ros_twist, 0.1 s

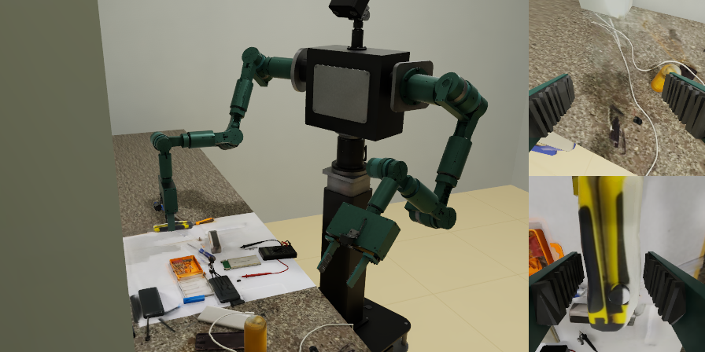R 563 -340 97, -1 0 -100, -43 -90 0, 51. L 617 459 265, 73 -1 -68, 0 -100 1, 80. Base. Camera 1449 1100 886, -64 -69 -34, -73 68 0

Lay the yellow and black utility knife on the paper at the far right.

right_twist: {linear: {x: 0.000, y: 0.000, z: 0.000}, angular: {x: 0.00, y: 0.00, z: 0.00}}
right_gripper: {position: 0.011}
left_twist: {linear: {x: 0.000, y: 0.000, z: 0.000}, angular: {x: 0.00, y: 0.00, z: 0.00}}
left_gripper: {position: 0.080}
cmd_vel: {linear: {x: 0.047, y: -0.007}, angular: {z: 0.03}}
